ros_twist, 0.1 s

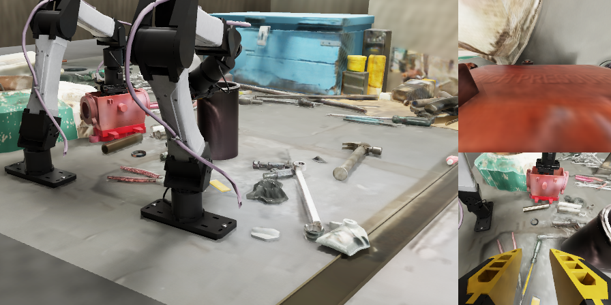R 223 -50 196, 18 79 -59, 98 -21 2, 39. L 356 315 91, 1 6 -100, 95 -33 -1, 15. Camera -676 -740 438, 81 49 -32, 52 -85 1

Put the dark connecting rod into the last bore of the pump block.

right_twist: {linear: {x: 0.000, y: 0.000, z: 0.000}, angular: {x: 0.00, y: 0.00, z: 0.00}}
right_gripper: {position: 0.039}
left_twist: {linear: {x: 0.000, y: 0.001, z: -0.010}, angular: {x: 0.00, y: 0.00, z: 0.00}}
left_gripper: {position: 0.000}
